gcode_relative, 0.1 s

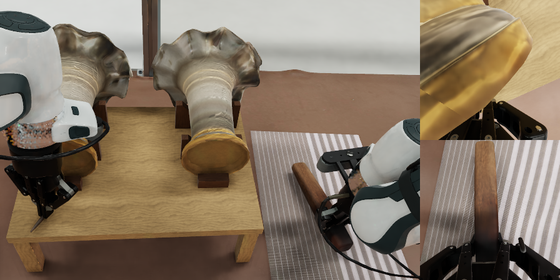R 444 -395 33, 13 8 -99, 22 -97 -5, 41. L 410 176 159, -13 7 -99, -48 -88 0, 6. Camera -13 -26 812, 67 -11 -74, -7 -99 9

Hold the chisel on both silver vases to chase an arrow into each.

T1 G91 G1 X-0.4 Y0.9 Z24.2 A2.5 B0.2 C0.3 S1.7
T2 G91 G1 X-0.2 Y-0.7 Z15.8 A-2.2 B-1.6 C-1.2 S0.0
